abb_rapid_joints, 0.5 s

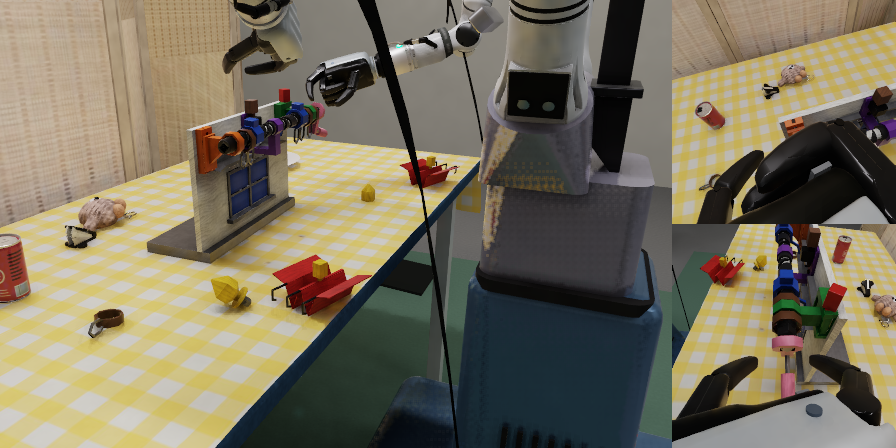R joints 45 -59 -1 -106 118 -58 212, 424 -190 211, 4 86 -51, 100 0 9, 46, tips -7 67 134, -6 133 142, -14 89 85, -32 88 81, -51 93 79. L joints -75 -43 30 -93 -61 -80 -131, 394 171 305, 76 -7 -65, -22 -96 -16, 32, tips 13 68 134, 15 122 140, 20 86 84, 37 87 77, 55 94 72. Camera -49 878 391, 36 -86 -35, -92 -39 0
T_ROB_R: MoveAbsJ [44.6,-59.4,-0.7,-106.4,118.1,-57.7,212.0], vmax, fine, tool0;
T_ROB_R: g_MoveTo 45.8;
T_ROB_R: Set_thumb [-7.1,67.0,134.5];
T_ROB_R: Set_index [-5.8,132.9,141.7];
T_ROB_R: Set_middle [-13.9,88.6,85.5];
T_ROB_R: Set_ring [-31.9,88.0,81.1];
T_ROB_R: Set_little [-51.1,93.5,78.8];
T_ROB_L: MoveAbsJ [-74.7,-43.2,29.8,-93.1,-61.5,-79.9,-131.2], vmax, fine, tool0;
T_ROB_L: g_MoveTo 31.7;
T_ROB_L: Set_thumb [13.3,68.0,134.1];
T_ROB_L: Set_index [15.5,122.3,140.4];
T_ROB_L: Set_middle [20.2,86.1,83.8];
T_ROB_L: Set_ring [37.4,87.4,77.3];
T_ROB_L: Set_little [55.5,94.1,72.5];

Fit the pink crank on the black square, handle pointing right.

T_ROB_R: MoveAbsJ [46.3,-63.6,0.2,-106.4,122.7,-58.9,207.1], vmax, fine, tool0;
T_ROB_R: g_MoveTo 52.3;
T_ROB_R: Set_thumb [-7.2,67.6,134.4];
T_ROB_R: Set_index [-5.8,132.8,141.7];
T_ROB_R: Set_middle [-13.9,88.6,85.4];
T_ROB_R: Set_little [-51.1,93.5,78.7];
T_ROB_L: g_MoveTo 35.9;
T_ROB_L: Set_thumb [13.3,68.7,134.0];
T_ROB_L: Set_index [15.5,121.9,140.2];
